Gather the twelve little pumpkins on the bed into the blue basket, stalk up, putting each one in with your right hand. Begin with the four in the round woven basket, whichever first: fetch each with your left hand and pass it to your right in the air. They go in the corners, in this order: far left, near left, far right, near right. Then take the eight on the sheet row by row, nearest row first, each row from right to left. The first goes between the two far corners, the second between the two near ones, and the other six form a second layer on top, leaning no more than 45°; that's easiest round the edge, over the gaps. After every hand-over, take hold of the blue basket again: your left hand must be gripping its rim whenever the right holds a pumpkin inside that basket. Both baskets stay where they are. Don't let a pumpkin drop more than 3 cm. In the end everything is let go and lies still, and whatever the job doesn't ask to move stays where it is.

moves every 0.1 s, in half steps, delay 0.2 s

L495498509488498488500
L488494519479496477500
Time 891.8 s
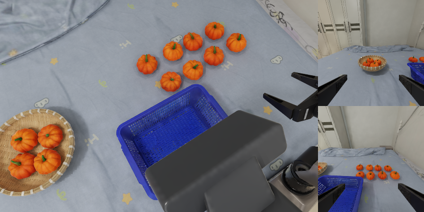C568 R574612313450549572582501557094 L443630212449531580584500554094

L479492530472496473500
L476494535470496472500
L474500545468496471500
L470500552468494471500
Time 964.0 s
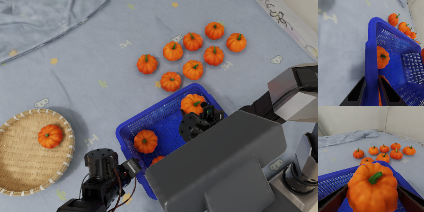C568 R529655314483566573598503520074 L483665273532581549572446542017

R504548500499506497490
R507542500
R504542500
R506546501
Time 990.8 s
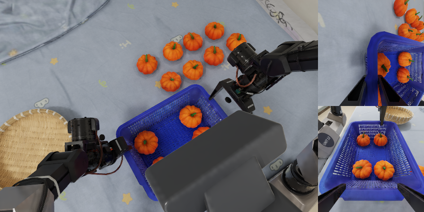C568 R550654312459588477448499586093 L477665283547584527573446542017

R535510569500526500500
R534510568499526502500
R534512568499526502500
R534512568499526502500
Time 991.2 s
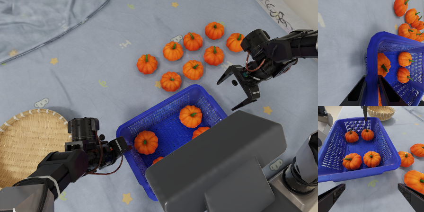C568 R556654325455588484464498593093 L477665283547584527573446542017

R535512569499526502500
R535512569500528500500
R535512569500528500500
R534512568501526503500
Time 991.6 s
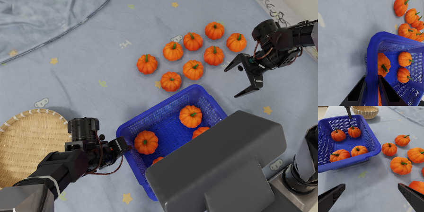C568 R563656338452587492481498598093 L477665283547584527573446542017

R535512569501526503500
R535512569499526502500
R535512569499526502500
R535512569499524502500
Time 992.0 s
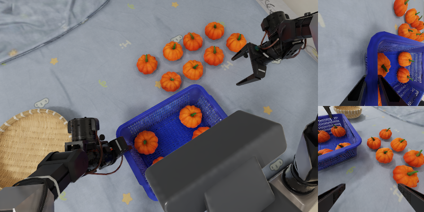C568 R569658350450587501499498600093 L477665283547584527573446542017

R535512569499524502500
R535512569499524502500
R536514567499524502500
R536514567501524503500
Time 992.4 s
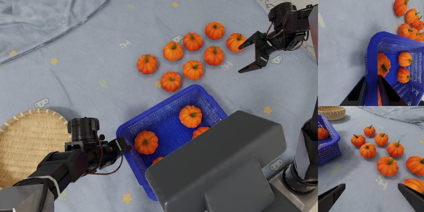C568 R575660364450586509516498599093 L477665283547584527573446542017

R536514567502522501500
R535514569500522500500
R523510542500512500500
R520510536499510502500
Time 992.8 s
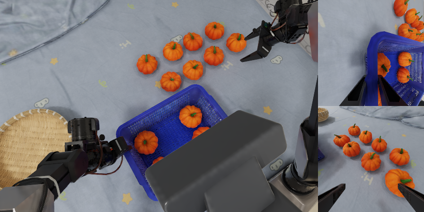C568 R582661378451585519534499594093 L477665283547584527573446542017

R521508539499514502500
R523506542500512500500
R516506524500506500500
R514506520500506500500
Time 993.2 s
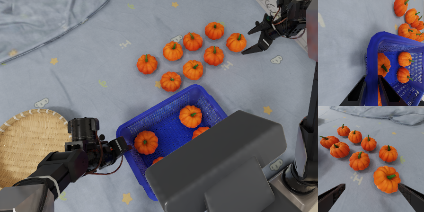C568 R586663384452585522540499592093 L477665283547584527573446542017

R512504522500508500500
R512502522500506500500
R510502518499506502500
R511504516
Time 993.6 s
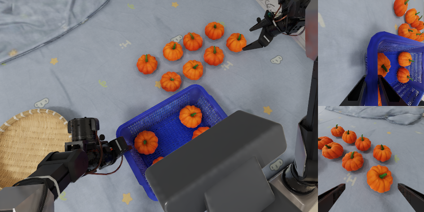C568 R588663389452585524543499590093 L477665283547584527573446542017

R511504516500504500500
R511504516
R509502512500504500500
R506502509
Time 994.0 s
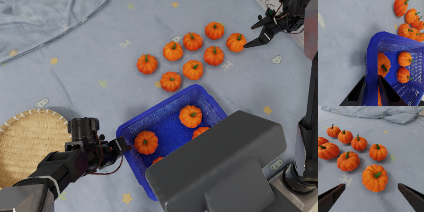C568 R589664392453585525546499589093 L477665283547584527573446542017

R504500505
R503498502
hold
hold
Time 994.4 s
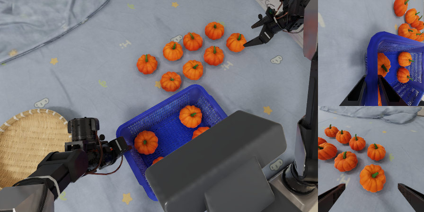C568 R590664393453585525547499588093 L477665283547584527573446542017

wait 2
R490522508500512500500
R480546514500522500500
R470564510498516499500
R463568507497510501500
R473560509
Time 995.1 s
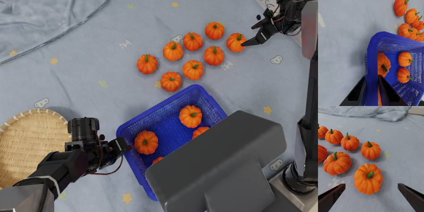C568 R589669396457585531557499582093 L477665283547584527573446542017

R480554506
R485538505
R488528504
R491514504
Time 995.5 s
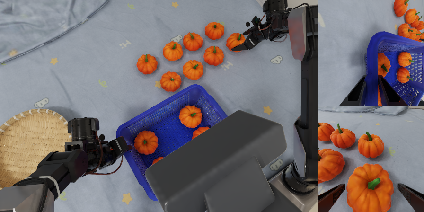C568 R585679397457585532560500580093 L477665283547584527573446542017

R493504503
R494500501502498501460
R496500502500498500460
R497500501500500500460
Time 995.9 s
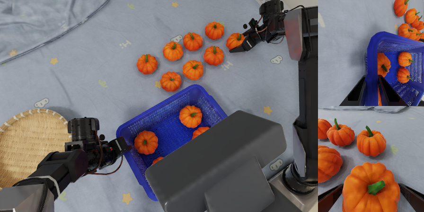C568 R584682398457585531559500580087 L477665283547584527573446542017

R497500501500500500460
R496500500500500500460
R496502500500500500460
R503486495
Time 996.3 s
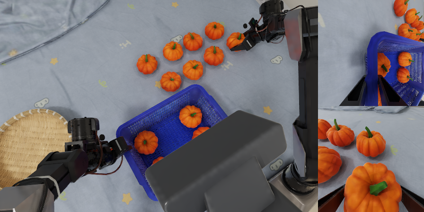C568 R584681398457585532560500580078 L477665283547584527573446542017

R509470489
R516444486
R523428486
R527420483
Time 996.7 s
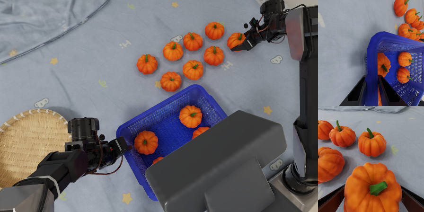C568 R585679396457585530560501580077 L477665283547584527573446542017

R527420483
R515448491
R504476500
R497494501
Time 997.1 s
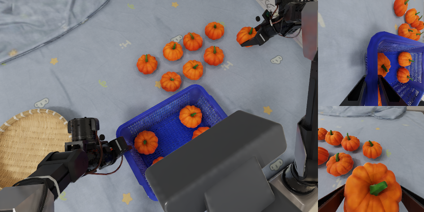C568 R591665393458585531560501580077 L477665283547584527573446542017

hold
hold
R483486485500496500490
R471470471
R456464457502494501490
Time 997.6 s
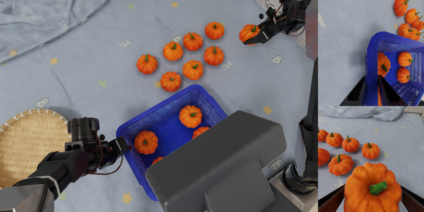C568 R591664393458585531560500580077 L477665283547584527573446542017

R448466451504494500490
R446474446
R446478443502494501490
R446480443502494501490
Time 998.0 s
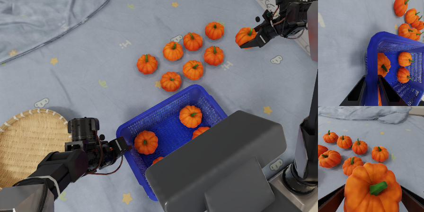C568 R583660384457585530558500581077 L477665283547584527573446542017

R447482444500494500490
R446484443500494500490
R446484446503494499490
R446486443503494499490
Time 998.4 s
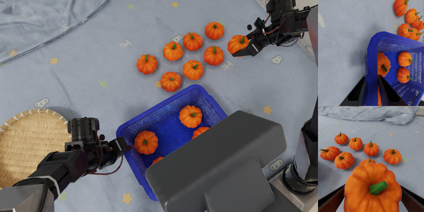C568 R574658374456585529556501583077 L477665283547584527573446542017

R446486443502494501490
R446486443502494501490
R448486443502494501490
R447486441502492501490
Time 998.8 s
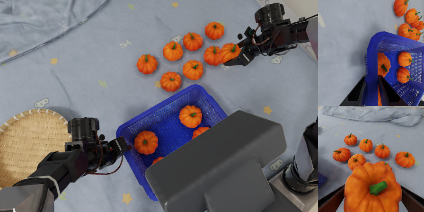C568 R564656363456585528553500584077 L477665283547584527573446542017

R446486443502492501490
R446486443502492501490
R448486443502494501490
R448488443501494503490
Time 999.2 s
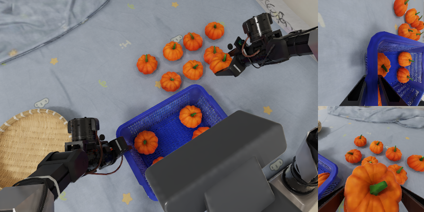C568 R554655353455585526551500586077 L477665283547584527573446542017

R447488441501492503490
R447488441502492501490
R447488441502492501490
R447488441501492503490
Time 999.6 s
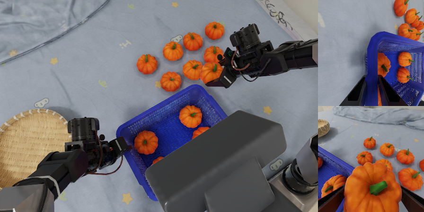C568 R545653342454585525548500588077 L477665283547584527573446542017

R447488441501492503490
R448490443502492501490
R447490441501492503490
R447492441499494502490
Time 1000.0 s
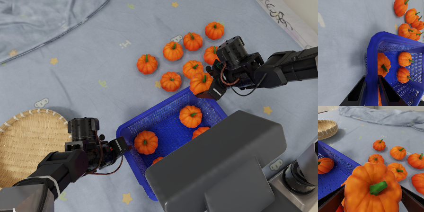C568 R534651330453585524545500589077 L477665283547584527573446542017

R447496441500494500490
R447502441500492500490
R447508441499492502490
R447518444499492502490
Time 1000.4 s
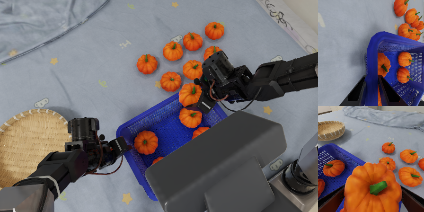C568 R526650321452585523543500590077 L477665283547584527573446542017

R449526445500494500490
R456540449498494499490
R460550450498492499490
R472564462
